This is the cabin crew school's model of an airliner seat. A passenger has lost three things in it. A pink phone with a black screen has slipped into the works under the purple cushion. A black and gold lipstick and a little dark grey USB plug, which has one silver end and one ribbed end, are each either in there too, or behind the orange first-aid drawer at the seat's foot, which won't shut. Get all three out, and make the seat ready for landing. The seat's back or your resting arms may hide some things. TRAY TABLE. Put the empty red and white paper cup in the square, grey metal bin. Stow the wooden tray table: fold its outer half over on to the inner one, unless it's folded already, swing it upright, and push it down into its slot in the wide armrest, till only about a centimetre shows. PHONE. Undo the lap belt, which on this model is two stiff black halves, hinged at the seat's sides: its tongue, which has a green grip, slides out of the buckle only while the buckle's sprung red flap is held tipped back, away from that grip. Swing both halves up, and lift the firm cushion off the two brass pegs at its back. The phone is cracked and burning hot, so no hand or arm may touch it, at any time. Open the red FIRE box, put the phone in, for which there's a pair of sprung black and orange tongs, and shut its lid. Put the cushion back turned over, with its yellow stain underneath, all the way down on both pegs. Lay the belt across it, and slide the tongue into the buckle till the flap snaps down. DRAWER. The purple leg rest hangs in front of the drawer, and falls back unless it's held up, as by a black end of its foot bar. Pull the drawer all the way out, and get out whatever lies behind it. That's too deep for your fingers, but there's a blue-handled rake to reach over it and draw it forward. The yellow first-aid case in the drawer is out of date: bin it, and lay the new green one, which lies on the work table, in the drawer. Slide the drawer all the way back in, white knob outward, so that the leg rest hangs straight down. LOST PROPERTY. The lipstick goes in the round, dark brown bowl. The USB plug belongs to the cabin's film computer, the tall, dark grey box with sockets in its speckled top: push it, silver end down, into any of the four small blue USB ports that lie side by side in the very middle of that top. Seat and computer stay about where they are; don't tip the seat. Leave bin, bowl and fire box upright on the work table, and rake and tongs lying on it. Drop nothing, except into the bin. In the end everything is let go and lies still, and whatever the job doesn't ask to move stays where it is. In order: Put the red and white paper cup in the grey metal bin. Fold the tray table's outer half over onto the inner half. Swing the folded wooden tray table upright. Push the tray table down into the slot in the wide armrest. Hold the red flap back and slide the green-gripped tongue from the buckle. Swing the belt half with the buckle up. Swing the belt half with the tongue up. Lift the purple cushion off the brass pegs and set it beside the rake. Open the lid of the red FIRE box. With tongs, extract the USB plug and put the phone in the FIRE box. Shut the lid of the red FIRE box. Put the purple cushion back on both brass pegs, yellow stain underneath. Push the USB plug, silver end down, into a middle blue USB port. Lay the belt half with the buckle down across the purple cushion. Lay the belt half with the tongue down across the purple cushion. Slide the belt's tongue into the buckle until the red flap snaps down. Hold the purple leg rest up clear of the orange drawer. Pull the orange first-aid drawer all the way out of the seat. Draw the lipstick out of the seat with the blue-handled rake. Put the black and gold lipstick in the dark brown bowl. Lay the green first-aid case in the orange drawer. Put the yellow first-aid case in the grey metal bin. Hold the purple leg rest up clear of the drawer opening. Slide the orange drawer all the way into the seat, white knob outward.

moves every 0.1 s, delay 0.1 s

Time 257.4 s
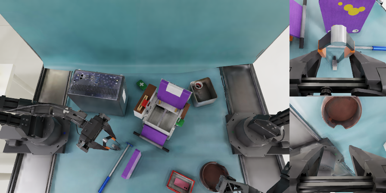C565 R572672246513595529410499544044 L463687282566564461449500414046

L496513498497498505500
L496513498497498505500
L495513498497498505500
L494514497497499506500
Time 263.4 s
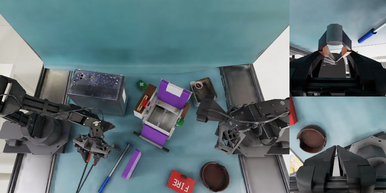C565 R562660286498600500545501589000 L438705266481577439594496466036

R500502502 L494505496499499505490
R499502502 L494505496499499505490
R499502502 L494505496498498505490
R499502501 L494505496498498505490
R499502501 L494505496499498505490
R499502501 L494505496499499505490
R499502501 L494505496499499505490
R500502501 L494505496498498505490
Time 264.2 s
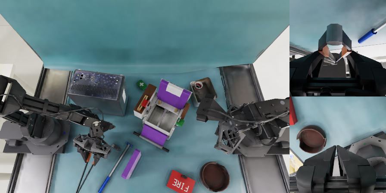C565 R562660286498600500546501589000 L438705266481577439594496466036

R500502501 L494505496498498505490
R499502501 L494505496499498505490
R499502501 L494505496499499505490
R499502501 L494505496499499505490
R500502501 L494505496498498505490
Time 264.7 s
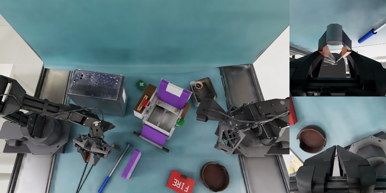C565 R562660286498600500546501589000 L438705266481577439594496466036

R499502501 L494505496498498505490
R500502500 L494505496498498505490
R500502500 L496504497499499504490
R500502500 L497502498499499502490
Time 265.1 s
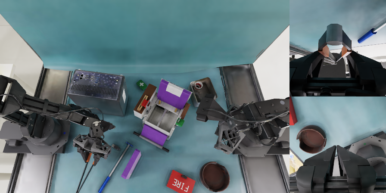C565 R562660286498600500546500589000 L438705265481577439594496466036

R500502500 L497502498
R500502500 L497502497499499503490
R500502500 L496503497499499503490
R499502500 L496504497499499504490
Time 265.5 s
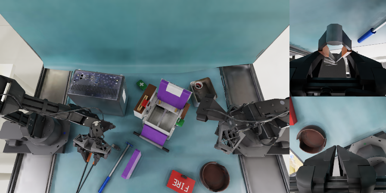C565 R562660286498600500546500589000 L439705266482578440594495466036

R499502500 L496504497499499504490
L496504497499499504490
L495504497499498504490
L496504496498498504490
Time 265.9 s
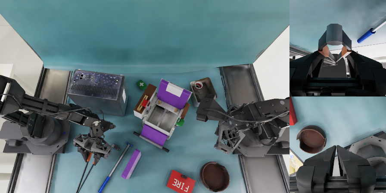C565 R562660286498600500546500589000 L439704266482578440594495465036

L496504496498498504490
L496504497498498504490
L495504497499499504490
L495504496499499504490
L495504497499499504490
L496504497498498504490
L495504496498498504490
L496504496498498504490
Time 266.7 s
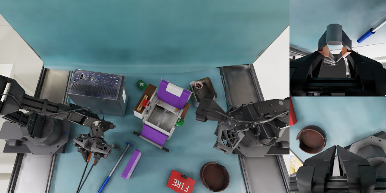C565 R561660286499600500546500589000 L439704266482578440594495465036

L495504497499498504490
L495504497499499504490
L495504497499499504490
L495504496498498504490
L495504496498498504490
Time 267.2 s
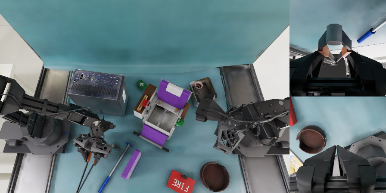C565 R561660286499600500546500589000 L439704266482578440594495465036

L495504496499498504490
L495504496499499504490
L495504497499499504490
L495504497498499504490
L495504497498498504490
L495504496499498504490
L495504496499499504490
L495504497499499504490
L495504497498498504490
L496504496498498504490
L495504496498498504490
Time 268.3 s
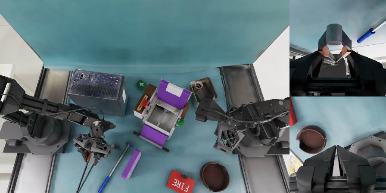C565 R561660286499600500546500589000 L439704266482578440594495465036

L495504496499499504490
L495504497499498504490
L495504497499498504490
L495504497499498504490
L495504496498498504490
L495504497498498504490
L495504497499498504490
L495504496499499504490
L495504497499499504490
L495504497499498504490
L495504497498498504490
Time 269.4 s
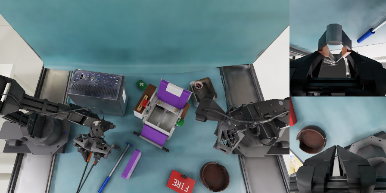C565 R561660286499600500546500589000 L439704266482578440594495465036

L495504497498498504490
L495504496499498504490
L495504496499499504490
L495504496499499504490
L495504497498498504490
L495504496498498504490
L495504496498498504490
L495504496499499504490
L495504497499499504490
L494507496498499504490
L494511496498498505490
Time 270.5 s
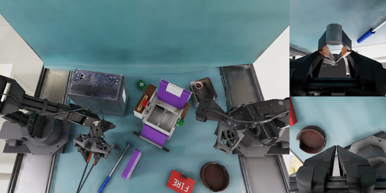C565 R561660286499600500546500589000 L439704266482578440594495465036

L493520495497498506490
L491528495497498507490
L489530495497497508490
L488529495497497508490
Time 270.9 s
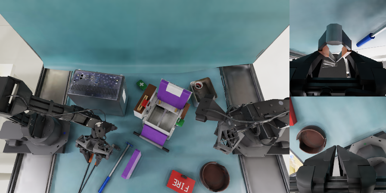C565 R561660286499600500546500589000 L440710265481576438594495465036

L488525496497497508490
L489522497498498507490
L488517497499498506490
L489514498499497506490
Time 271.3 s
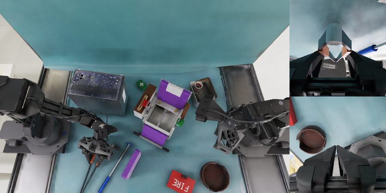C565 R561660286499600500546500589000 L439716265480575437594496465036

L489510498499498506490
L488508497499498506490
L488507498499498506532
L488507498499498506532
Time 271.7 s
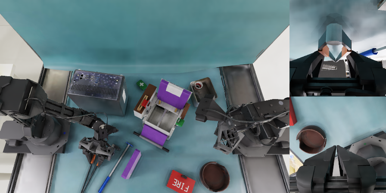C565 R561660286499600500546500589000 L440717265481576437594496466041

L488506497499498506526
L488506497499498506506
L488506497499498506500
L488506497499498506500
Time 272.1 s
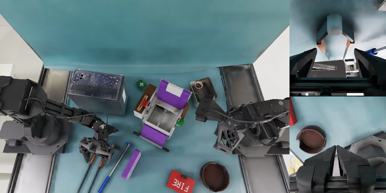C565 R561660286499600500546500589000 L440717265481576437594496466067

L488506497499498506500
L491500498499498505500
L494493499499499503500
L497479499
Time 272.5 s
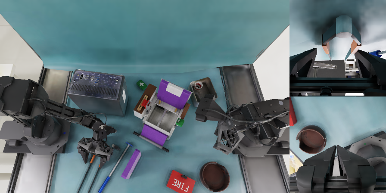C565 R561660286499600500546500589000 L437717264478574436594500467067

L499468500499502499500
L504463500498508493500
L509464500497514488500
L515466500496523480500
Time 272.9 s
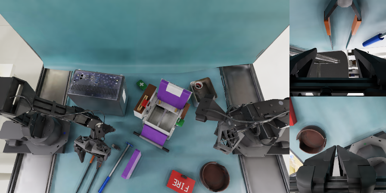C565 R561660286499600500546500589000 L437706264477574437591495460067

L518467500495530475500
L519469499495534473500
L519470499496536472500
L520471500496536472495
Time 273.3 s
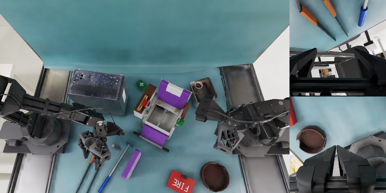C565 R561660286499600500546500589000 L442697265475577441563467430067

L521471500496537472495
L521473501497537473500
L522473501497537473500
L522474500497538474500
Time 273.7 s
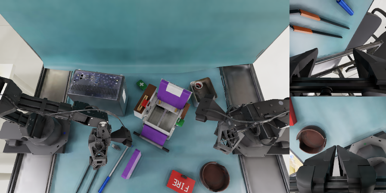C565 R561660286499600500546500589000 L448689266475582448513450414063

L523474500497538474500
L524476500498538475495
L525478500498538476495
L526480499499539477500
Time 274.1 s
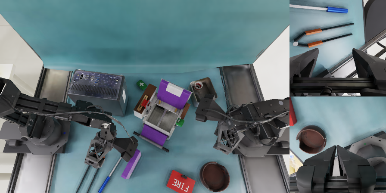C565 R561660286499600500546500589000 L455681266477587457458451423058

L526482498499540478500
L528484498500540479500
L529485498500540479500
L530487497500541480495
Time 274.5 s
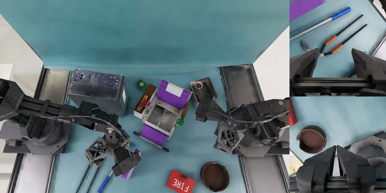C565 R561660286499600500546500589000 L463677267480592467416466456058

L531488497500541481495
L533492496501541482495
L534493495502541482500
L535497495502540484500
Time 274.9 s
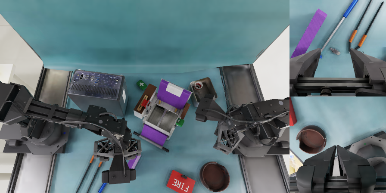C565 R561660286499600500546500589000 L473676267485596477401486506052

L536499494503539485500
L529499495502530488500
L522499494501521491500
L514497495500511494500
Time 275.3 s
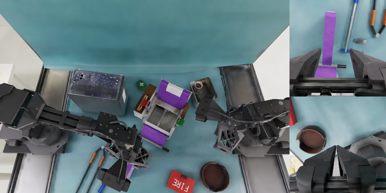C565 R561660286499600500546500589000 L481678266489598485410497544052

L509495496500504496500
L506493496499502497500
L505493495499501498500
L504494495
